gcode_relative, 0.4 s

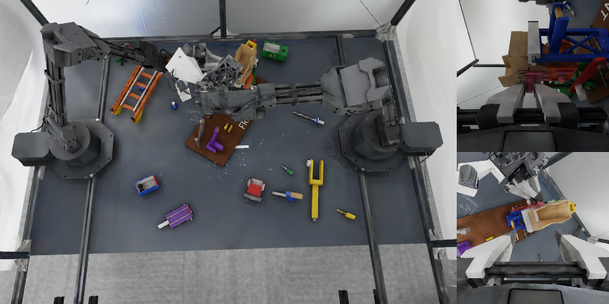R 112 3 244, 68 -12 -72, 51 -62 59, 61. L 234 -7 142, -5 -100 0, 0 0 -100, 10. Camera -319 -13 968, 30 1 -95, -2 -100 -1

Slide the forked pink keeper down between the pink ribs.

T1 G91 G1 X0.0 Y0.0 Z0.0 A0.0 B0.0 C0.0 S62.2
T2 G91 G1 X0.2 Y-0.6 Z-3.4 A0.1 B0.1 C0.5 S0.0
